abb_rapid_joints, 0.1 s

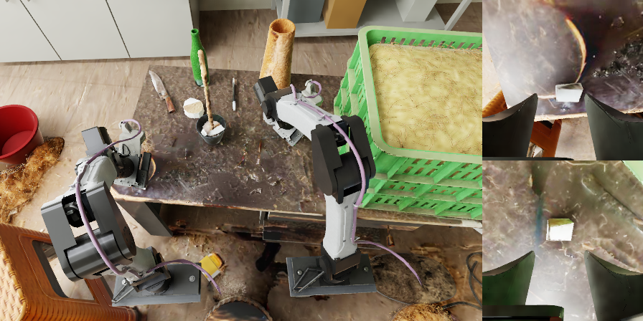R joints 20 117 87 -49 38 71, 416 -169 59, 35 -54 -77, -83 -55 1, 65. L joints 22 87 46 -25 16 33, 291 315 34, 47 -11 -87, -24 -97 -1, 62. Camera -106 19 850, 48 -2 -88, -5 -100 0
T_ROB_R: MoveAbsJ [19.5,116.5,86.6,-49.1,38.4,71.5], vmax, fine, tool0;
T_ROB_R: g_MoveTo 65.0;
T_ROB_L: MoveAbsJ [21.9,86.7,45.9,-25.0,16.1,32.5], vmax, fine, tool0;
T_ROB_L: g_MoveTo 61.6;

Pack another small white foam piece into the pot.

T_ROB_R: g_MoveTo 65.1;
T_ROB_L: MoveAbsJ [20.7,89.5,44.1,-22.2,15.7,31.9], vmax, fine, tool0;
T_ROB_L: g_MoveTo 62.4;
